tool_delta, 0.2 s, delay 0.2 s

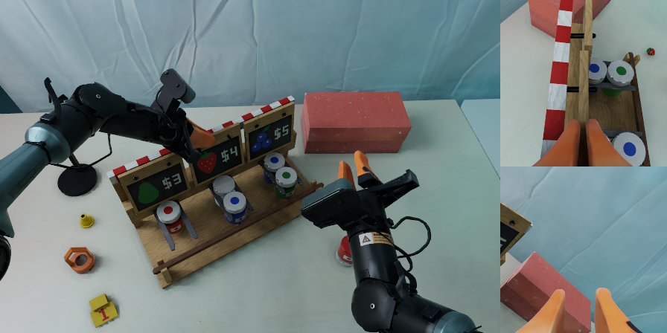R 162 469 353, 0 3 100, 70 -71 2, 23. L -81 529 458, 70 65 30, 50 -14 -85, 7. Camera 746, 0 80 60, 100 0 0

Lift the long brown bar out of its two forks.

R500500500500500500501 L500501498500500500515
